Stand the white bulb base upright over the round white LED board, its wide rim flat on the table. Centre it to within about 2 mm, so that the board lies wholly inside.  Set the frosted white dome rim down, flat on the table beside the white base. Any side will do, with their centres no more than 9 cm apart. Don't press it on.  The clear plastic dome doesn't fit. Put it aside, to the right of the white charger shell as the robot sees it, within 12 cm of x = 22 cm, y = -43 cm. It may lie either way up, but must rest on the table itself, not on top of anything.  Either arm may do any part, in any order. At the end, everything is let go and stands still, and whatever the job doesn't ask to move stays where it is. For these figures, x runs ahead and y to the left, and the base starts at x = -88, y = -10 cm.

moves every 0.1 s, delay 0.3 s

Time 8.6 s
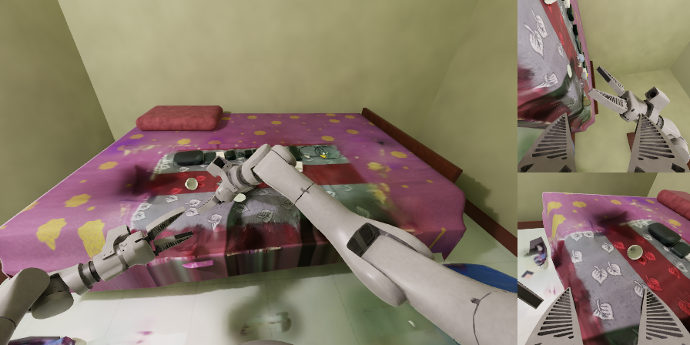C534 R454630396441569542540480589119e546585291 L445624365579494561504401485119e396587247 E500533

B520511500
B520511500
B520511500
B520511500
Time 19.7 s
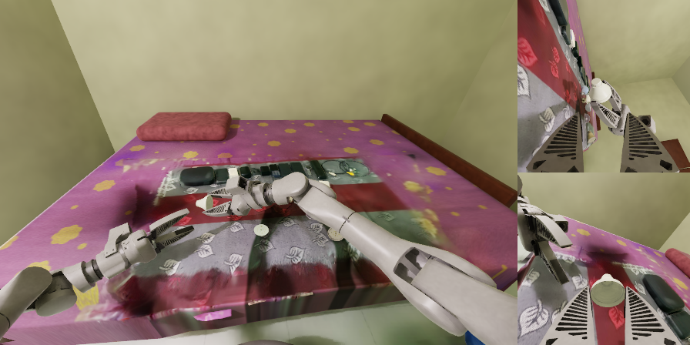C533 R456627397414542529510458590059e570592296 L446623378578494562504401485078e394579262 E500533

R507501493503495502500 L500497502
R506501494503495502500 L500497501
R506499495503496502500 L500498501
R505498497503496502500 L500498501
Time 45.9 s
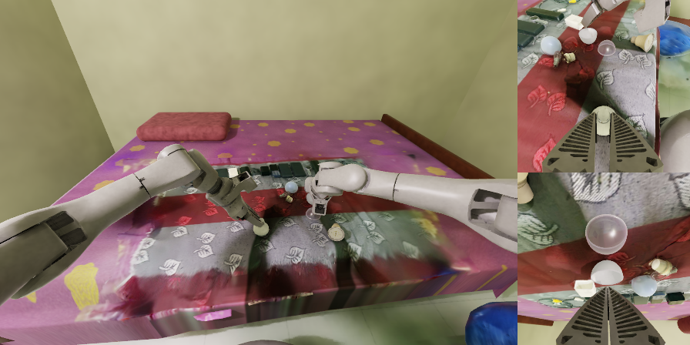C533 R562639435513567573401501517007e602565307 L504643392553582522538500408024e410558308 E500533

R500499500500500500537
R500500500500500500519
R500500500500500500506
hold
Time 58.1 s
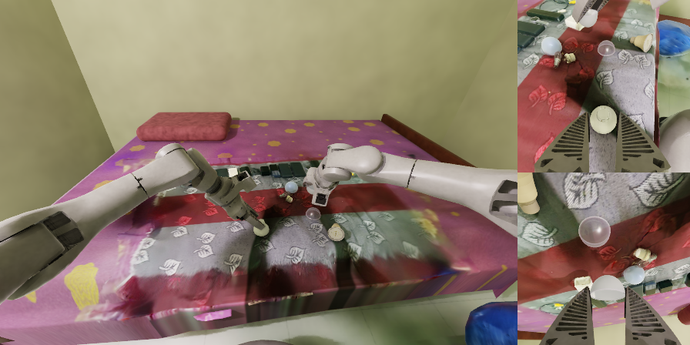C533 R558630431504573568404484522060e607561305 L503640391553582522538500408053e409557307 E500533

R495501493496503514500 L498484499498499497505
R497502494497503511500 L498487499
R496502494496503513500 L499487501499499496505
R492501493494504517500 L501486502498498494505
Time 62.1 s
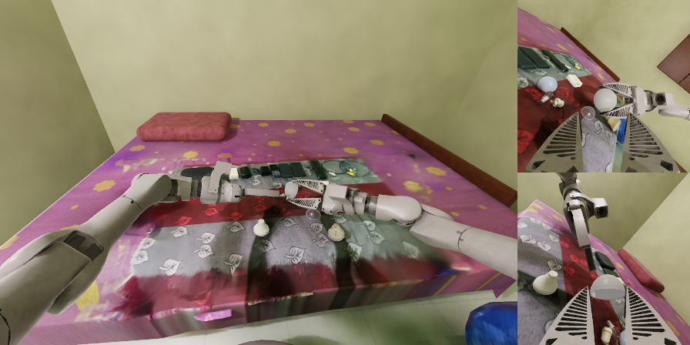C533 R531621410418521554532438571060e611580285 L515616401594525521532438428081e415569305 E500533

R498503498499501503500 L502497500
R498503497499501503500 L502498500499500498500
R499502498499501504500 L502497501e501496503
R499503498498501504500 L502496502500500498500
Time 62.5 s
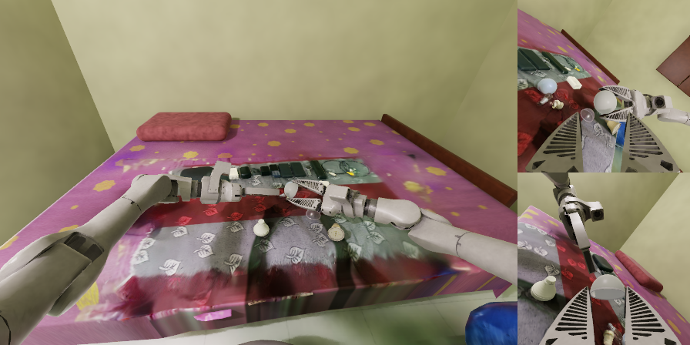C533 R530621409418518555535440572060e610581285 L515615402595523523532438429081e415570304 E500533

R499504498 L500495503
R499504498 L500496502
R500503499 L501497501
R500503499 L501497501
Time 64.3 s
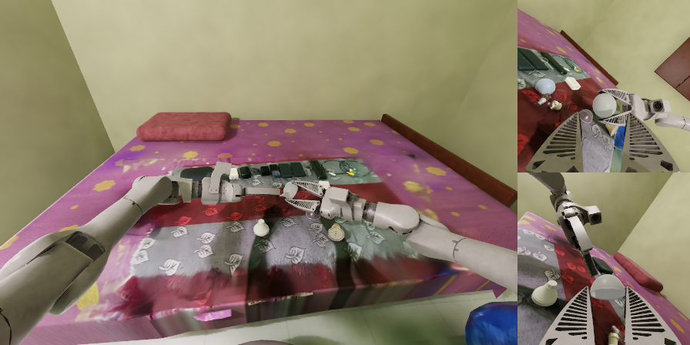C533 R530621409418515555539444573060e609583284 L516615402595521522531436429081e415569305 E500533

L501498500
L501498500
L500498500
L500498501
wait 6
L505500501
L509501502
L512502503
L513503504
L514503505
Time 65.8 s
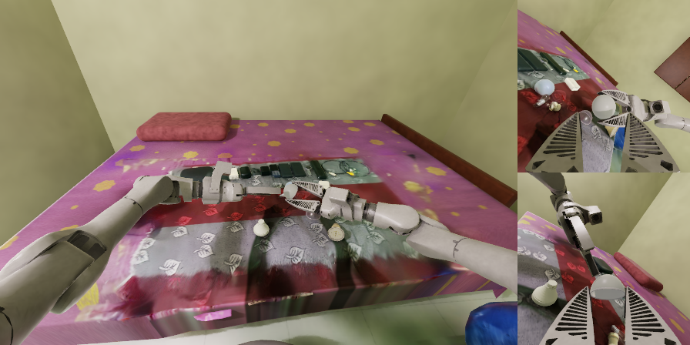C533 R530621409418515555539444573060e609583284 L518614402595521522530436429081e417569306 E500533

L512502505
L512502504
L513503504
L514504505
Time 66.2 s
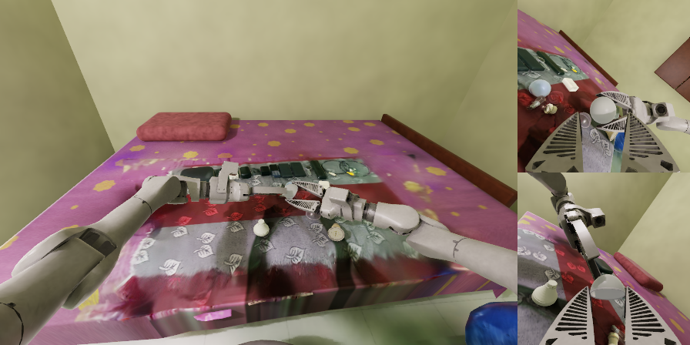C533 R530621409418515555539444573060e609583284 L523615404595521522530436429081e420570308 E500533

L509503504
L508502503
L510503503
L509503503
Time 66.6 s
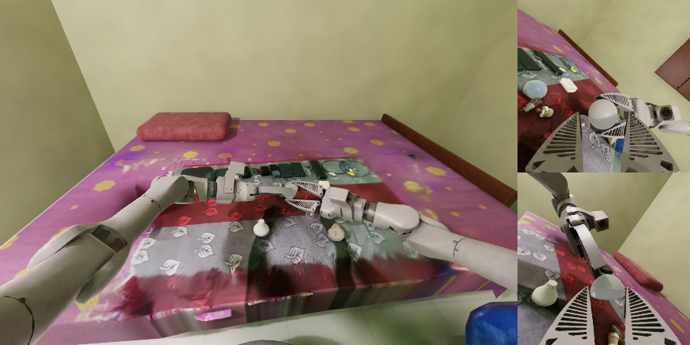C533 R530621409418515555539444573060e609583284 L528616405595521522530436429081e423569310 E500533

L505502502
L502502502500500500495
L500502501500500500495
L500500500500500500493
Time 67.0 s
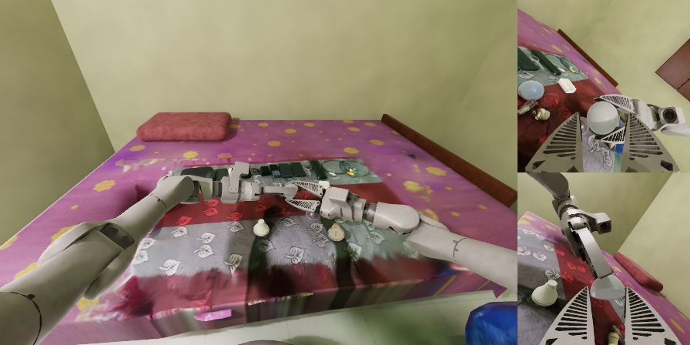C533 R530621409418515555539444573060e609583284 L531617406595521522530436429081e426569311 E500533

L500500500500500501493
L500501500500500501493
L499502500500499500493
L498502500500499500493
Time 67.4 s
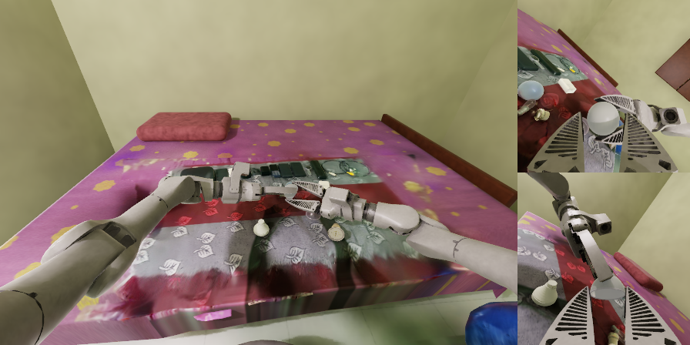C533 R530621409418515555539444573060e609583284 L531617406595520522530436429072e426569311 E500533

L498502500499500500494
hold
hold
hold
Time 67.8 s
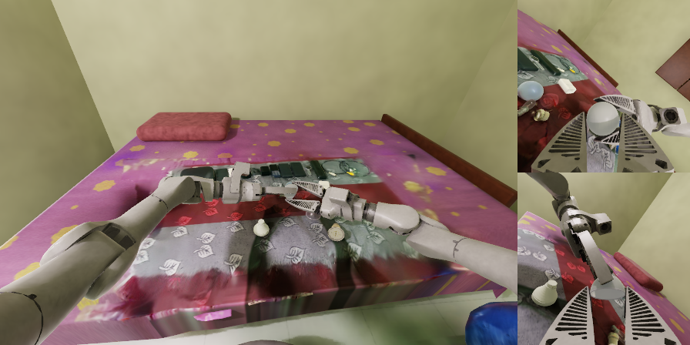C533 R530621409418515555539444573060e609583284 L531617406595520522530436429059e426569311 E500533

hold
L500501499500500501495
L500500499500500501495
L499501500500500500493
L499501499500500500493
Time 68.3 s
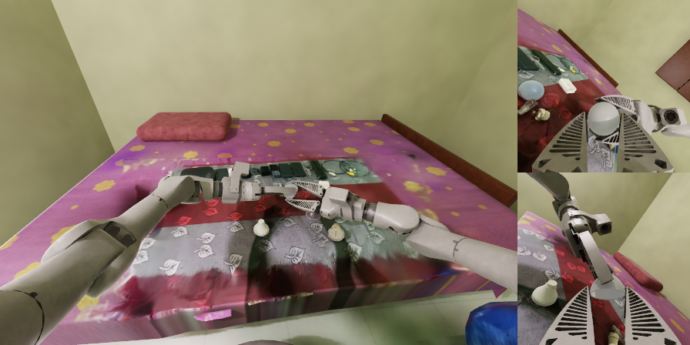C533 R530621409418515555539444573060e609583284 L531617406595520522530436429056e426569311 E500533

L500501499500500500493
L500501499500500500495
L500501499500500500495
L500501499500500500507
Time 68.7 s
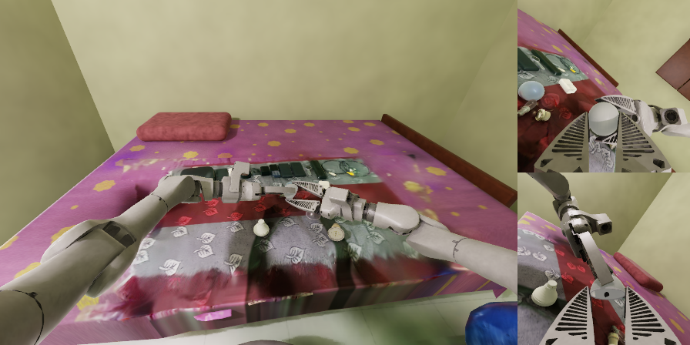C533 R530621409418515555539444573060e609583284 L531617406595521522531436429051e426569311 E500533

hold
R500500500500500500527
R500500500500500500527
R500500500500500500516
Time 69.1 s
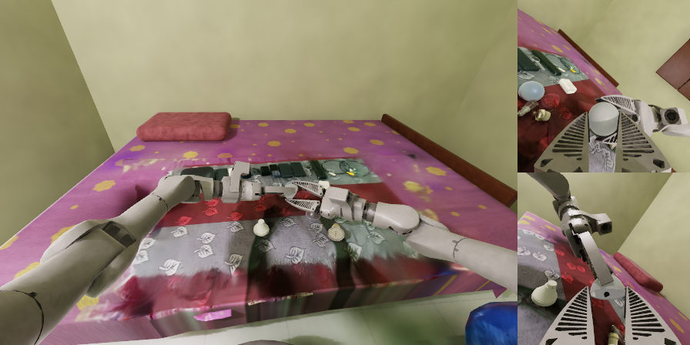C533 R530621409418515555539444573060e609583284 L531617406595521522531436429051e426569311 E500533

hold
hold
hold
hold
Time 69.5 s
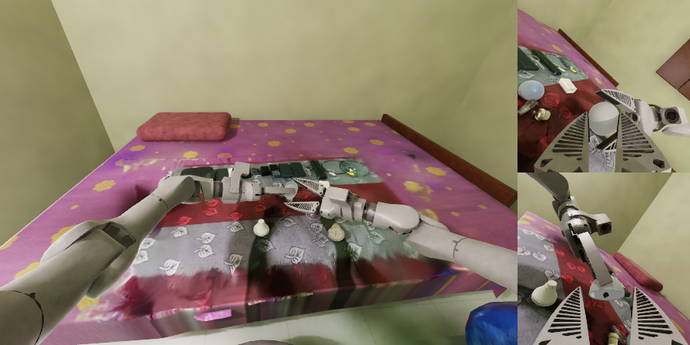C533 R530621409418515555539444573086e609583284 L531617406595521522531436429051e426569311 E500533

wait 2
R504499496
R509498493
R509497494
R509497493500500500500
R510497492499501499500 L499501500500500502500
R513497492 L499501499501501503500
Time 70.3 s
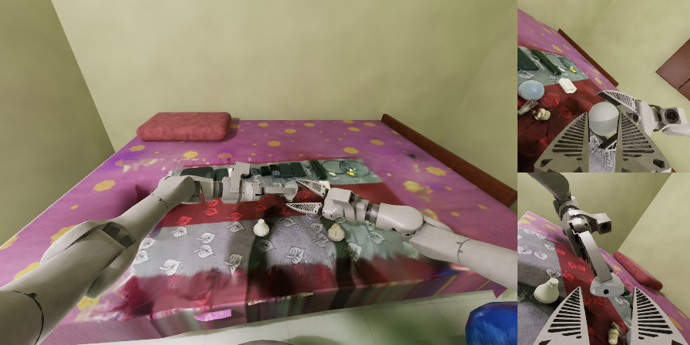C533 R532622407418515556539444573087e611582282 L531617406595521522531436429051e426569311 E500533

R516498494498501499500 L499502499500501503500
R511498496
R511500497495502497506 L498502499501502506500
R513502498491503495506 L496506497503504510500
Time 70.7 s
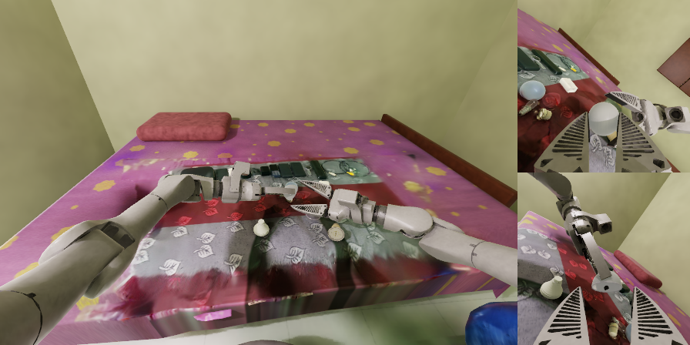C533 R537621404419517556539445574087e616579279 L531618406595523522532438428051e426568311 E500533

R514502499492503495500 L496502499503503509500
R513501502490504494500 L495504499503504511500
R513503504487505492500 L494508497504505515500
R509500503492503494500 L496501500503503510500
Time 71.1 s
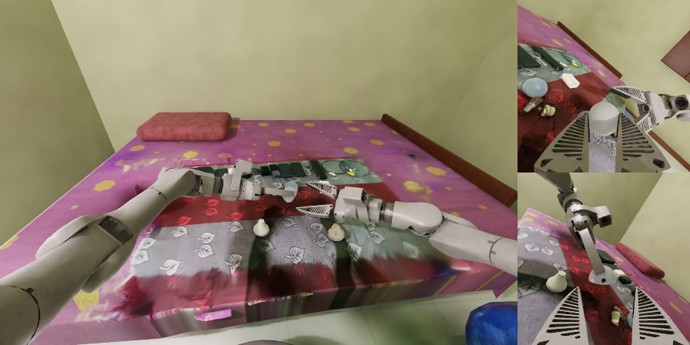C533 R541622403422526556539450577092e621574276 L530619405593532519535443426051e425565313 E500533

R509500504492503495505 L496501500504504510500
R511503505487504493505 L494508498504505515500
R508499504491503495500 L496500500503503510500
R508496505492503495500 L495500500503503510500
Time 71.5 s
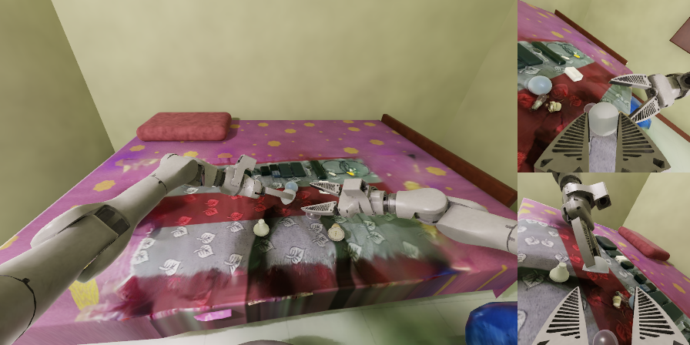C533 R546625404428541555540459582094e625568276 L528623404587546516539453421051e424561315 E500533

R510501505488504493500 L493508498504505514500
R507497505492503495500 L496501500503504509500
R505495506493503496505 L497499500503503509500
R507500504490503494505 L495505498503504512500
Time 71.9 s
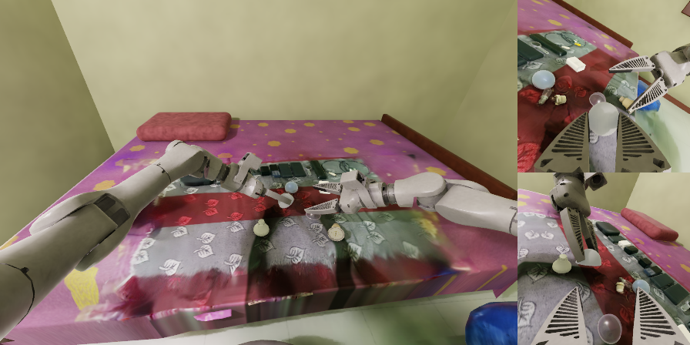C533 R551628405435557551541470586096e625564279 L526627402579561513541465416051e425556317 E500533

R505498505491503495500 L496502499503504510500
R505498505493503495500e491500516 L497500500503503509500
R507501504492503495500e490500516 L497502498503503510500
R506504502491503495500 L498502499503503509500
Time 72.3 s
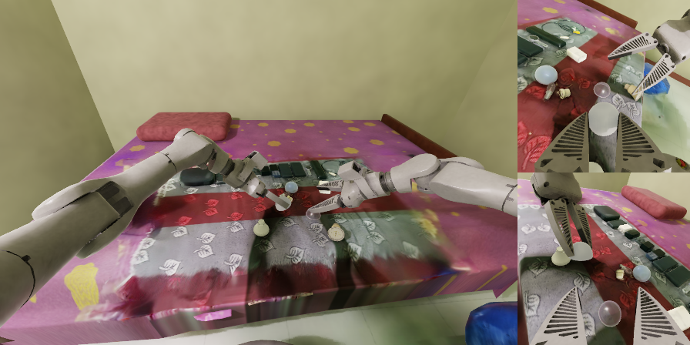C533 R553628406442567546543478588100e624561284 L525628402570570512541474413051e427552319 E500533

R505501504494502496500 L498501500503503507500
R504497505495502497500 L498501500502502507500
R505500503494502496500 L498501499502502507500
R505499504495502496500 L498500499502502507500
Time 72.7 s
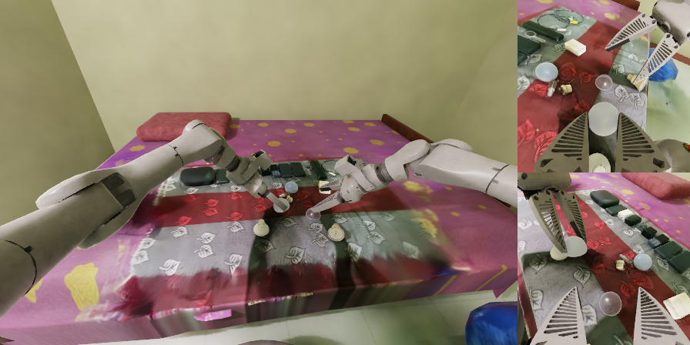C533 R556630407448575540545484588100e620561291 L523630401562578512540482410051e429548321 E500533

R503498504496502497500 L498500500502502506500
R504499503496502497500 L498500500502502505500
R504499503496501497500 L498501500501502505500
R503498504497501498506 L499501499501501505500
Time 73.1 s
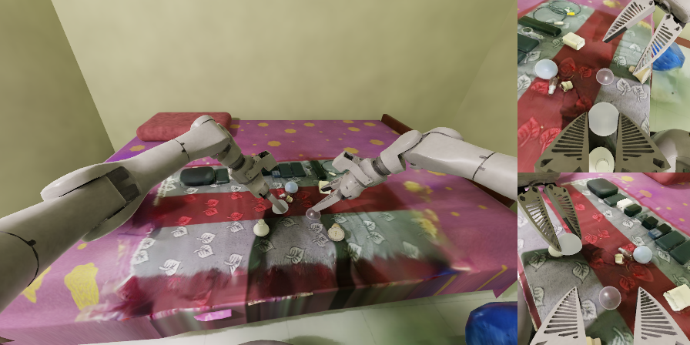C533 R558631407453581535547490587100e617559296 L522632401555583512538488408051e431546322 E500533

R502497504497501498506 L499499500501501504500
R503499502497501498500 L499500499501501503500
R502498503498501498500 L499500500501501503500
R503499502498501498500 L498501500501501503500
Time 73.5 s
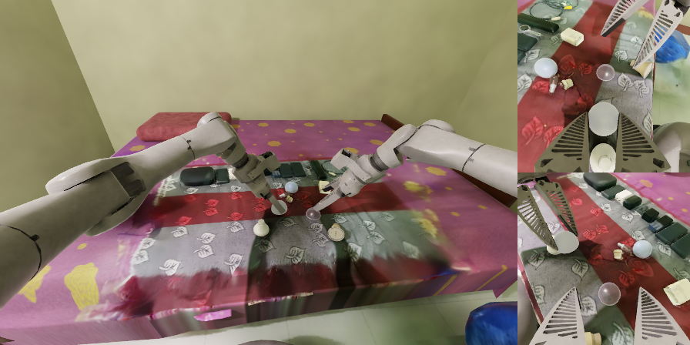C533 R560632407456584531549493587105e614558300 L522633400550586513537492407051e433544323 E500533

R502498502498501498500 L498500500501501503500
R503498502498501498500 L498500499501501504500
R503498502498501499500 L499500499501501503500
R503499502498501499500 L500499499501501503500
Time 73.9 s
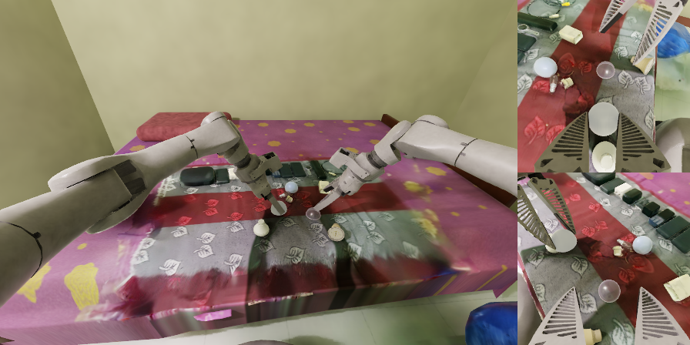C533 R561632408458586529550495587105e612557303 L521633401547587513535495407051e434543324 E500533

R502499502 L499500499
R502498502498500498500 L499499500500500502500
R503499502498500498500 L498501500500500503500
R502498503498501498500 L498501500501501504500
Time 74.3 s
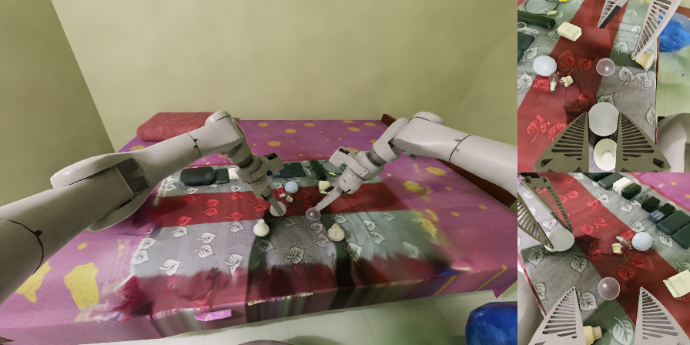C533 R561632408459587527551497586105e610556305 L521634400544589513534497406051e435542324 E500533

R502499502 L499500499501501503500
R501498502
R501498501
R501498501
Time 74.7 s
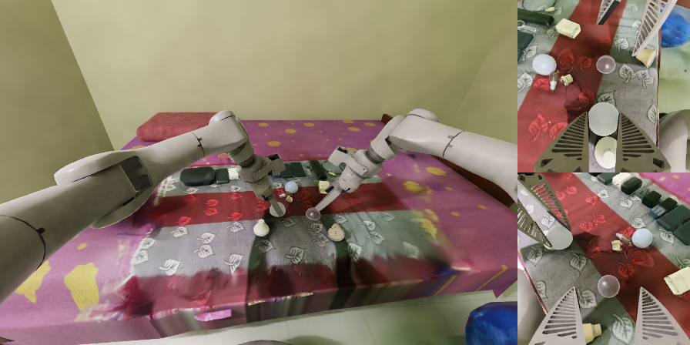C533 R562632408462589524551499586105e608555307 L520634400541590514533500406051e437541325 E500533

R501498501
R501498501
R502499501
R502499501
hold
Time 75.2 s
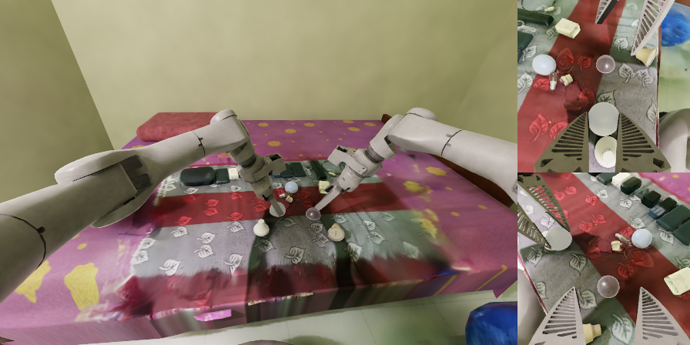C533 R562632408462589524551499586105e608555307 L520634400540590514533500406051e437541325 E500533

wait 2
R500505501500500500495 L500503500
R499511501499500500495 L500507500
R499514501499500500493 L500510500
R497516500500500500493 L501512500
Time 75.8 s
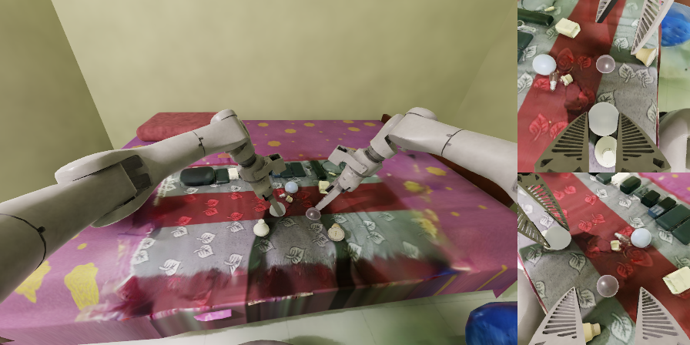C533 R563632408462589524552499586104e608555307 L520634400540590514533500406051e437541325 E500533

R497517500500500499493 L501513500
R497517501500500500493 L501513499
R498517502500500500493 L501514499
R499518501 L501514500
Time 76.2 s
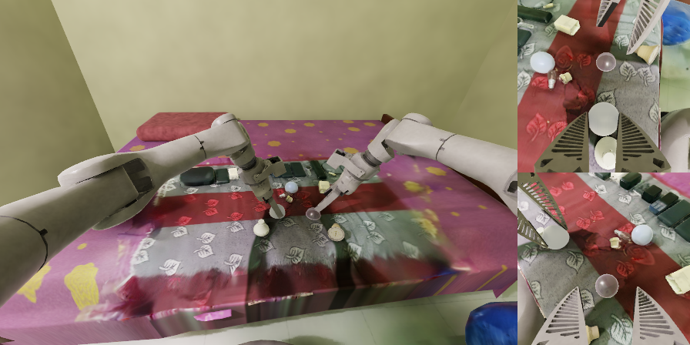C533 R562638409463590524552499585091e606557308 L520638400540591514533500406051e438542325 E500533

R498512501 L500510500
R498512501 L500510499
R497514502 L500512500
R496517501 L501515499
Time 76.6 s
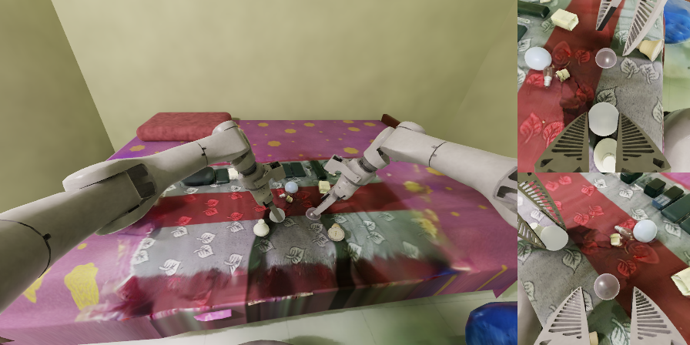C533 R561643410462590523552500585084e604559309 L520642400540591514533500406051e438544324 E500533

R496515501 L501513499
R496514502 L501512499
R496515502 L500512500
R496513501 L500511500
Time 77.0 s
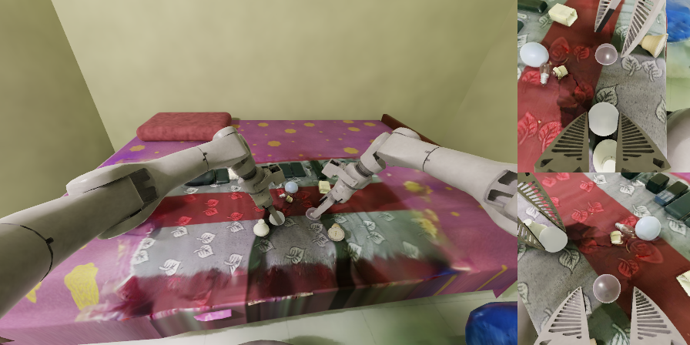C533 R560648411462590523552499585084e602561309 L521647400540591514533500406051e439546324 E500533

R497511501 L500509499
R498507501 L501506499
R499505500 L501504500
R500503500500500500495 L500502500500500500518
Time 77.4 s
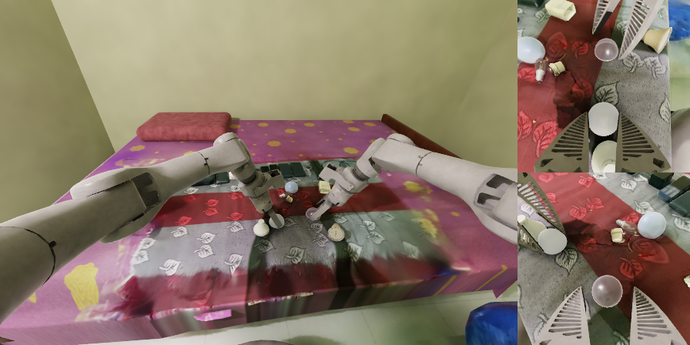C533 R559652411462590523552499585084e599563310 L520650400540591514533500406051e440548324 E500533

R500503500500500500495 L500502500500500500518
R500502500500500500493 L500501500500500500512
R499502499500500500493
R500501499500500500493
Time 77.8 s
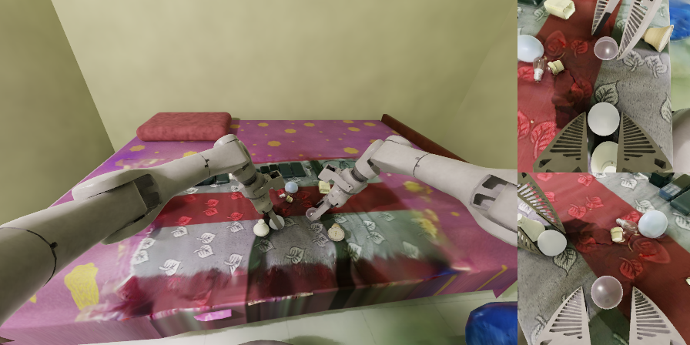C533 R559653412462590523552500585078e598563310 L521651400540591514533500406066e440548324 E500533

R500501499500500500493
R499501499500500500493
R499501499500500500495
R500502499
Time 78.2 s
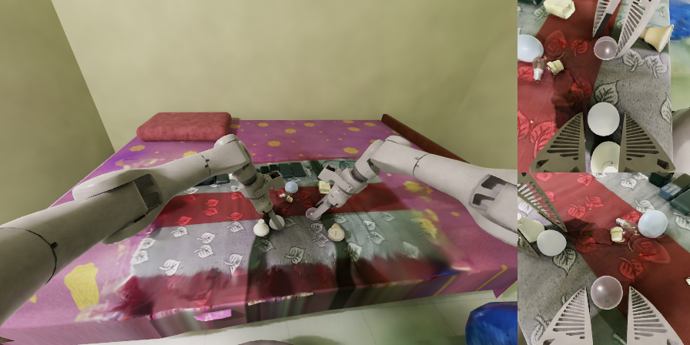C533 R559653412462590523552500585066e598563310 L521651400540591514533500406068e440548324 E500533

hold
hold
hold
R500502499500500500495 L500501499500500500511
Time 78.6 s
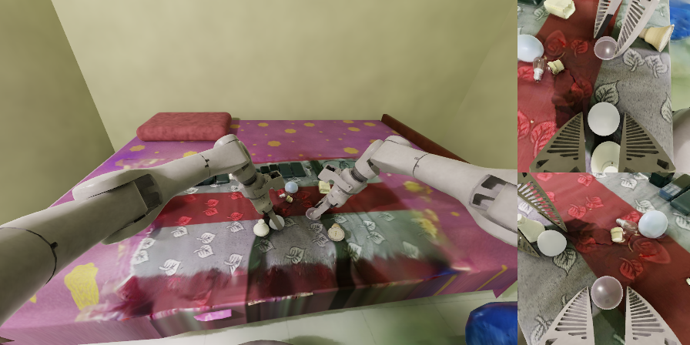C533 R559653412462590523552500585061e598563310 L521651400540591514533500406068e440548324 E500533

R500501500501500500495 L500500499500500500511
R500500500501500500493 L500500500500500500507
R500499500500500500493
R500499500500500500493
R500499500500500500493
R500499500500500500495
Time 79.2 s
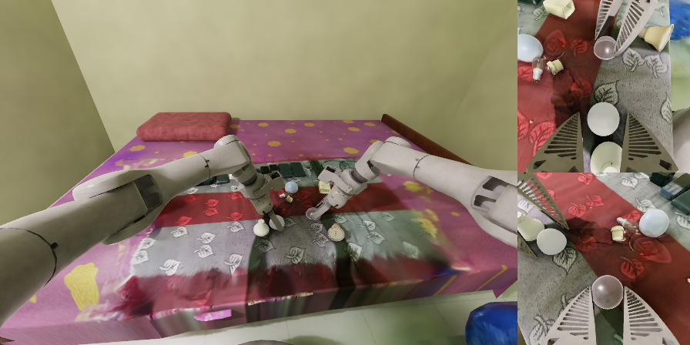C533 R559653411463590524552499585050e599564310 L520651400540591514533500406078e440548324 E500533

R500499500500500500495
R500499500500500500507
hold
R500495500 L500496500
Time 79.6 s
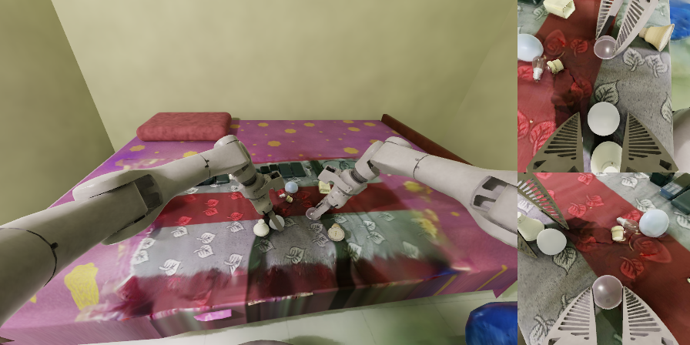C533 R559653411463590524552499585049e599564310 L520651400540591514533500406078e440548324 E500533

R500490500 L499492499
R500480501 L497484499
R500472501 L495477499
R500467501 L494468499
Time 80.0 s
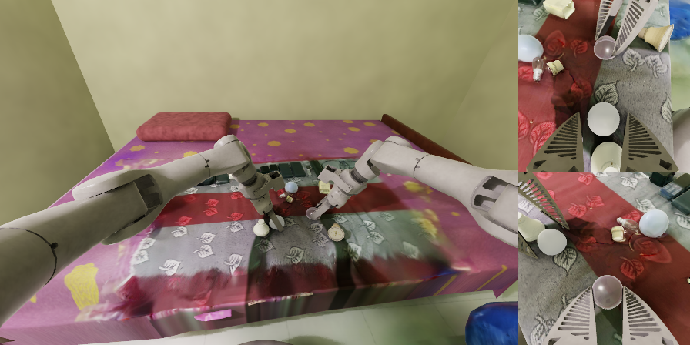C533 R559652411463590524552499585049e599563310 L521650400540591514533500406078e440547324 E500533

R500466502 L493462498
R499477502 L495471499
R499487502 L496482500
R499494500 L498489499
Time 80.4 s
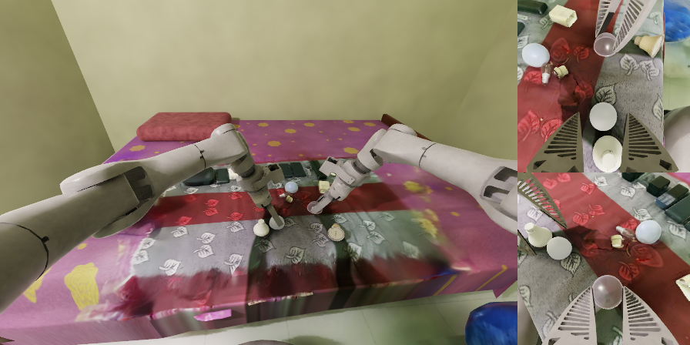C533 R559642411463590523552499586049e601559310 L519640399540591514533500406078e437544324 E500533

R499494500 L499490499
R498495500 L499491498
R498495500 L499491498
R498495500 L499492499
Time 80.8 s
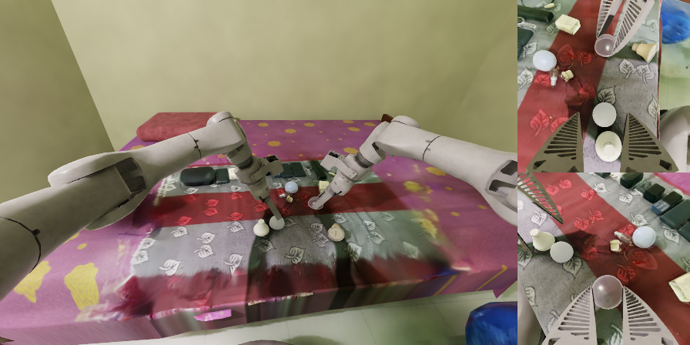C533 R559639412463590524552499585049e602557311 L518635399540591514533500406078e434541324 E500533

R498495500 L499493499
R499495500 L499493499
R499495500 L499493498
R498495500 L499494498
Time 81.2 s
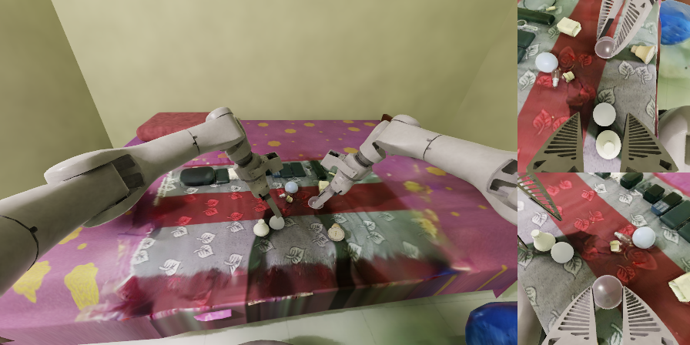C533 R559638412463590524552499585049e602557311 L517632399540591514533500406078e434540324 E500533

R498496500 L499495498
R498496501 L500496499e498492500
R499496501 L500496499e498491500
R499497500 L498494503
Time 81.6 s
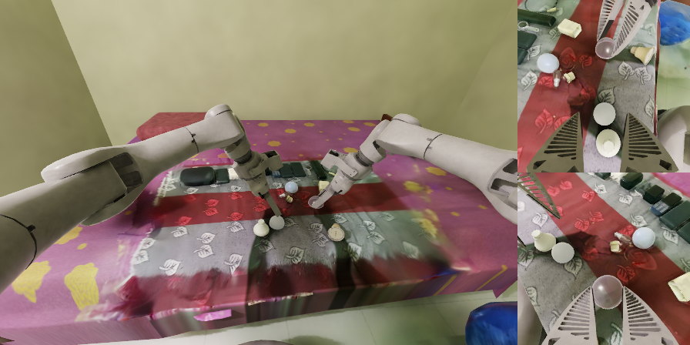C533 R559638411463590524552499585049e602557311 L517631399540591514533500406078e433539324 E500533

R499497500 L499495502
R499497500 L500496500
R498498500 L500496499
R498498500 L500496499
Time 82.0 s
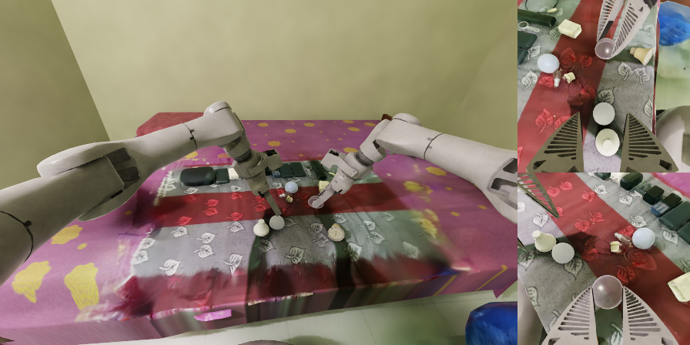C533 R559637411463590524552499585049e602557311 L517630399540591514533500406078e433537324 E500533

R498498501 L499496498
R498498501 L499496498
R498498500 L499496498
R498497500 L500496498
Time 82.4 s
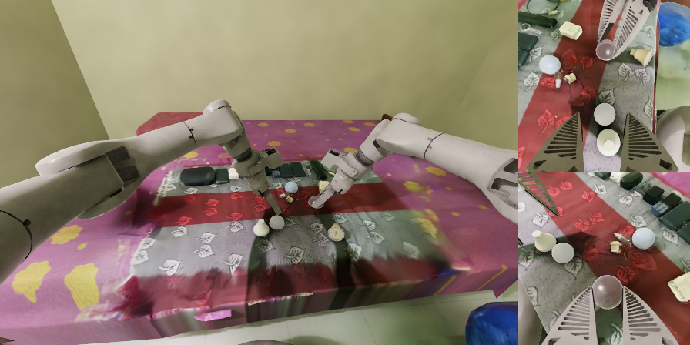C533 R559637411463590524552499585049e603557311 L517629399540591514533500406078e433536324 E500533

R498497500 L500496498
R499498500 L500497498
R499498501 L500498499e499493500
R499498501 L500498499e499493500
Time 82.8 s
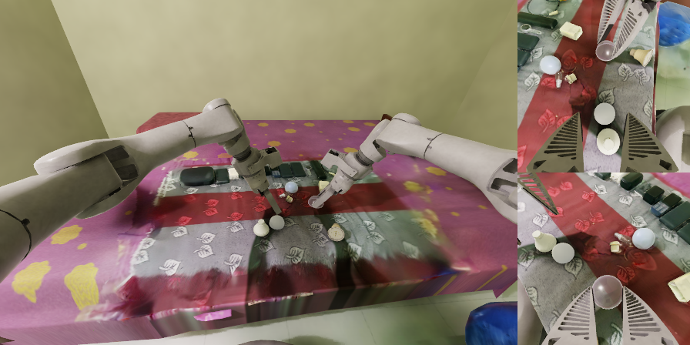C533 R559637411463590523552499586049e602557311 L517628399540591514533500406078e432536324 E500533

R499497500 L499496503
R498497500 L499498501
R498497500
R498498501
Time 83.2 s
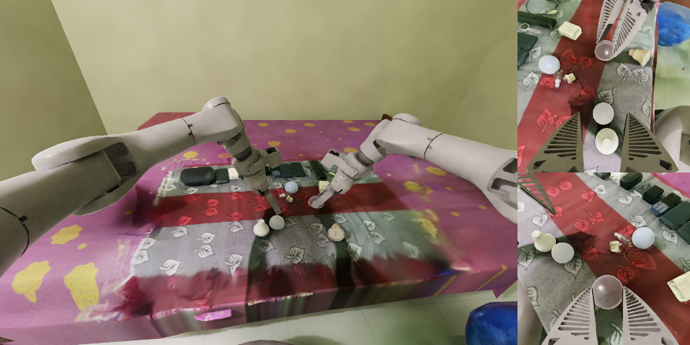C533 R559638411463590524552499585049e602557311 L517627398540591514533500406078e432534325 E500533

R498498501
R498497500
R498497500
R498497500
R499498501
R499498501
R499497501
R498497500
R498497500
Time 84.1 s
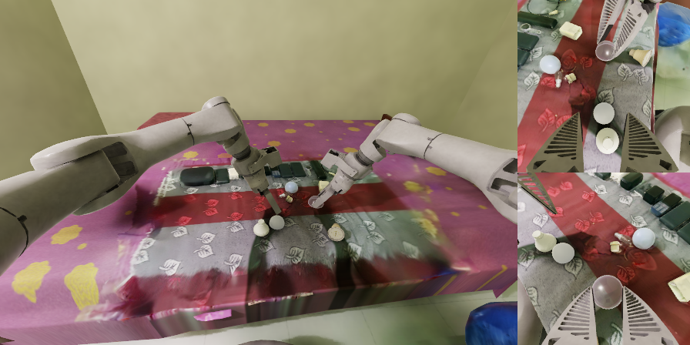C533 R559638411463590523552499585049e602557311 L516627398540591514533500406078e432534324 E500533

R498497500
R499498501
R499498501
R499498500
R498498500
R499498500
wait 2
R499498501
R499498501
R505499501500503500500
R510499502500505500500
R511501502500504500500
R512503501500504500500
